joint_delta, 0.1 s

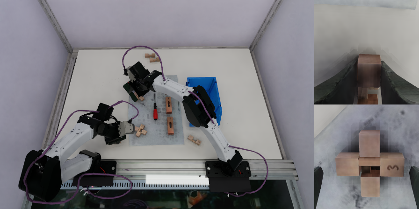R joints 47 139 118 -35 -4 3, 387 121 41, 35 46 -82, 72 -69 -8, 80. L joints -21 59 26 -41 25 56, 135 205 18, 7 -49 -87, -98 -17 1, 18. Camera -173 1 948, 48 2 -88, 1 -100 -2

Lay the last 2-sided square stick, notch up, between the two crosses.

R449302267598401493500 L502424521475498497482
